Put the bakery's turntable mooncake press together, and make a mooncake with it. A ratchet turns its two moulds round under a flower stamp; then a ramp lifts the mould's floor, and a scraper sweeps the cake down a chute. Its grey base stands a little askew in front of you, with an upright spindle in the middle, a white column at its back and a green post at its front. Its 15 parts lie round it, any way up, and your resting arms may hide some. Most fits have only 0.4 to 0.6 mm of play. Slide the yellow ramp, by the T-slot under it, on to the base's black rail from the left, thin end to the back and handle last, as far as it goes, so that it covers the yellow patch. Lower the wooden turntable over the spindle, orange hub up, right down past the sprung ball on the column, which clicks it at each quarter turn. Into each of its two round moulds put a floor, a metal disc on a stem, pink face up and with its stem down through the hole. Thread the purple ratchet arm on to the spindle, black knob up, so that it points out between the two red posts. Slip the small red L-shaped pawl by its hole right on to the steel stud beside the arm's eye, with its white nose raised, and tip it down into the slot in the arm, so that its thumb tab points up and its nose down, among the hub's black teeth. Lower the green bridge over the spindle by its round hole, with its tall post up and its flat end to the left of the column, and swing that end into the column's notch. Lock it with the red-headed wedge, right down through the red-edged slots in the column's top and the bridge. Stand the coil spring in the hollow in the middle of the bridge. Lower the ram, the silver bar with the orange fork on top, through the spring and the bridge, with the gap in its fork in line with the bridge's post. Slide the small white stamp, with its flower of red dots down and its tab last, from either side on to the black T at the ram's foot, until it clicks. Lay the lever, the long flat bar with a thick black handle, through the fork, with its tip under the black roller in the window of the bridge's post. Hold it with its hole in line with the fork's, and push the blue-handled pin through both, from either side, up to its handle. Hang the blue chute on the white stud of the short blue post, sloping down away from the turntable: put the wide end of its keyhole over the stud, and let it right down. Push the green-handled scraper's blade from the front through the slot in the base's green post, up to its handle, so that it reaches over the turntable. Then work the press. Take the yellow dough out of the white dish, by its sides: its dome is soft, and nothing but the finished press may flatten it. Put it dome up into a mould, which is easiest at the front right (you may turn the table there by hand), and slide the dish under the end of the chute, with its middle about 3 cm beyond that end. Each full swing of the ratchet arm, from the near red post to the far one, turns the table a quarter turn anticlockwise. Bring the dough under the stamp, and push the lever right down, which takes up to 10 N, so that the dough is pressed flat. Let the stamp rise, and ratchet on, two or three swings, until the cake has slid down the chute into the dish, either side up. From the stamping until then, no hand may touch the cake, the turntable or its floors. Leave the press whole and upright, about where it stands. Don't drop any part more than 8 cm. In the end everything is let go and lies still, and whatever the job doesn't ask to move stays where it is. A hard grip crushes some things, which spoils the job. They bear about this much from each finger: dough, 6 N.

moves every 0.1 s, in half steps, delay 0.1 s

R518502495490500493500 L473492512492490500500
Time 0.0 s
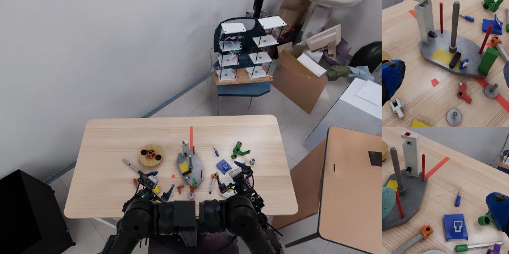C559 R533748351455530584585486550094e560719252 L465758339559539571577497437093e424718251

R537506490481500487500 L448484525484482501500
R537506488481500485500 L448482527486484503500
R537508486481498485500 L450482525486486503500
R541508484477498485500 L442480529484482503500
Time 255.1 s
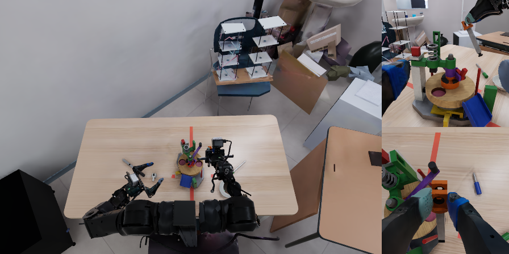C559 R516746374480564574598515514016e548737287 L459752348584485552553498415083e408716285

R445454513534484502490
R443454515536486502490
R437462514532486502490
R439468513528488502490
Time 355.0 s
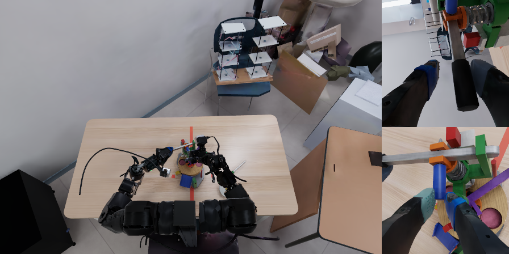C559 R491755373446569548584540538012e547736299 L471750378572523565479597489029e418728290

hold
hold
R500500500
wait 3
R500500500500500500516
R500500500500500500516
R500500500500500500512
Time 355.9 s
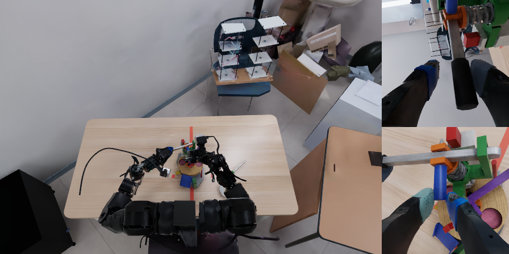C559 R491755373446569548584540538020e547736299 L471750378572523565479597489029e418728290

hold
hold
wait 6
R517480485500500500506 L481494483
R532460470500500500506 L460488466
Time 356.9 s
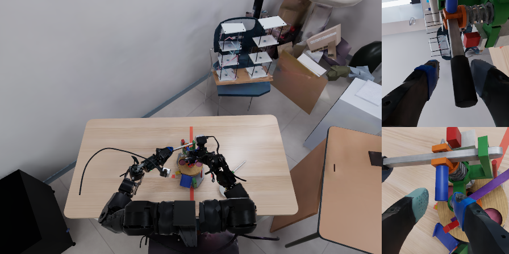C559 R491754372446569548584540538028e547736299 L471750377572523565479597489029e417727289

R554480471492512498500 L454492459490500491500
R566514474480522493500 L466494460481500483500
R565538480474528493500 L482500469475500479509
R561544487474530493500 L491504477473502476509
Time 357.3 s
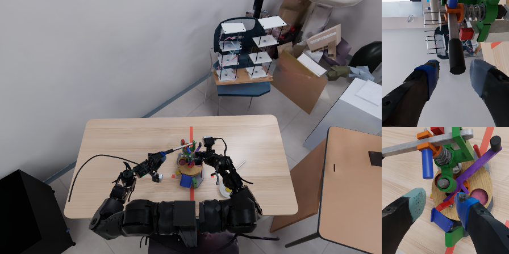C559 R501752368452573548587541526032e552735296 L463749370574521564489597480031e413723283

R559550489472530492500 L495506480473500476510
R559552491472530492500 L493508482471498476506
R559552491472530492500 L493508482471500476507
R559550489472530492500 L493508482471500476505
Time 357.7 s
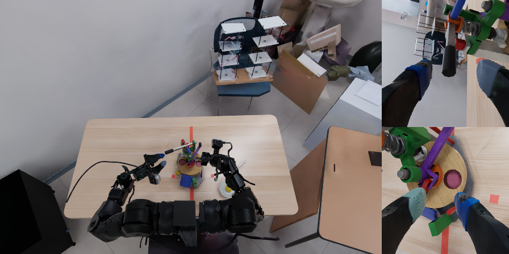C559 R512761366464583542592539500032e553735294 L463750365578519560507592462043e412722281

R559548491472530492500e490504497 L493508482471500476507
R560548493472532492500e486506501 L493508482473500474505
R552548493472532496500 L493508482473498474508
R550546493474530497500 L493508482471498476506
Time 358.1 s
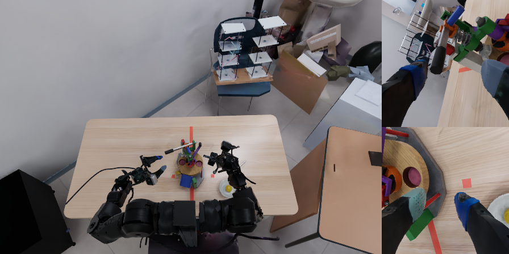C559 R525771364477592531591532473032e552735294 L463752361581515556523580445052e412722280

R554542495474532495500 L497506480471500474507
R554542495474532495500 L495506482471500474505
R554542497474530495500e483502521 L495508482471500474508
R554542497474530495500e475504525 L495506482471500474506
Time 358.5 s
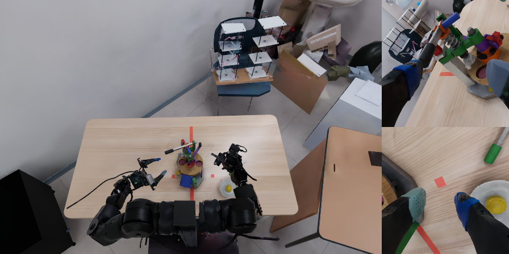C559 R536781362487598517584520449032e551735297 L462754357584511554537561430061e413722278

R546542495474532497500 L497506480471500474507
R540538496476528497500 L499506480473500476505
R524524499486518499500 L499506486483500483500
R514522501492512502500 L499504490487500487505
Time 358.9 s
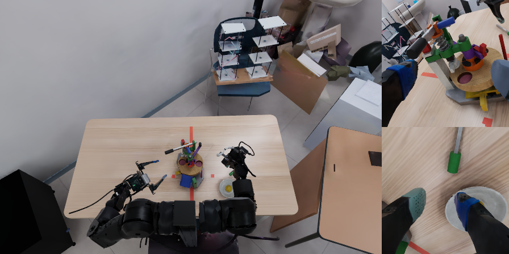C559 R546789360493600502573507432032e547734302 L462755353585506553546541421069e413722277

R512528501492510500500 L499504490485500485505
R512530499492510500500e473500516 L501504488485500487500
R508522500494508502500e471502516 L501506490487500489500
R498514500496506504500 L502504492492500492500
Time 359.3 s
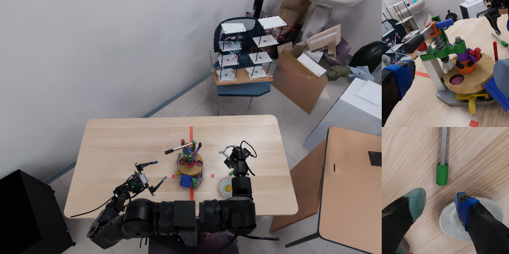C559 R550794360494600497568502426032e545734306 L462755351585504553550529418074e413722276

R496506502 L501504490487500487510e492490506
L501504484479502481510e488486505
L499508484481504487505
Re482504501 L499504488483502485500
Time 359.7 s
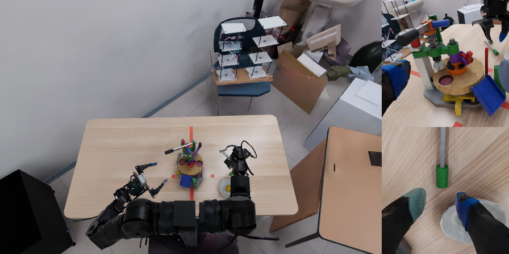C559 R550795360493600496566502425032e542734307 L462756348585500553552515416083e412721276

Re478504501 L497504486481500481500
R490500499 L499506484481500483500
R494500498 L501506490488500491500e490488507
L502502496e489490511
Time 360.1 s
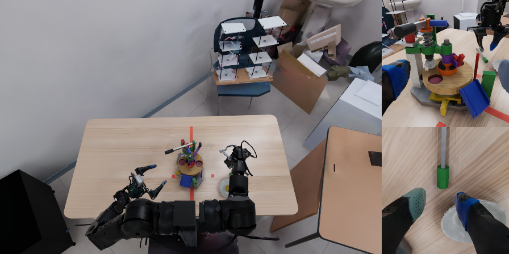C559 R550795360493600497566502425032e540734307 L462756346585497553553500415083e412720276

hold
hold
hold
hold
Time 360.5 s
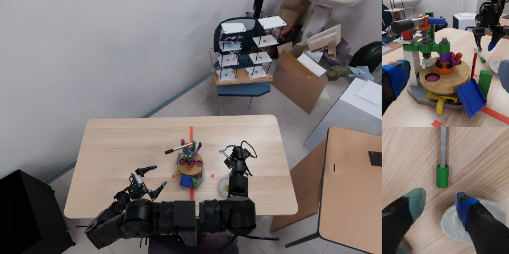C559 R550795360493600496566502425032e540734307 L462757345585497553553498415083e411719277

hold
hold
R500516498502504498500
R500528496502506498500
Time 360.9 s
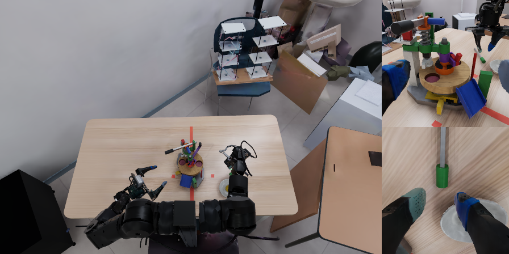C559 R550796360494600497566502425032e540734307 L462757345585497553553498415083e411719277

R498528492
R496526492
R498522498
R496518498e483498509
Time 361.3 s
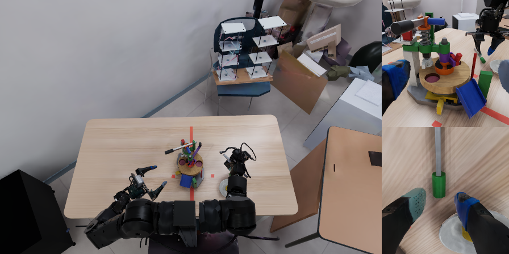C559 R550801359495600497565501424032e538734307 L462757345585497553553498415083e411719277

R498512504e483498509
R494512506
R496512504
R500508502
